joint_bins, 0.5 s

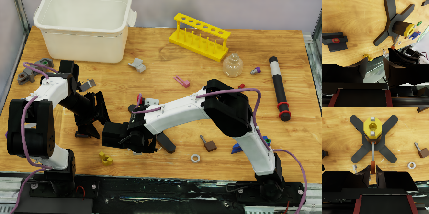R joints 83 119 85 -54 46 87, 145 68 59, 72 -7 -69, -10 -100 0, 14. L joints -2 66 38 -50 31 -15, 169 201 94, 17 -53 -83, 13 -83 55, 51. Camera -668 0 1199, 64 2 -77, 3 -100 0

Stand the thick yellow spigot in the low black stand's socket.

128 128 127 129 128 127 0 128 128 128 128 128 128 146
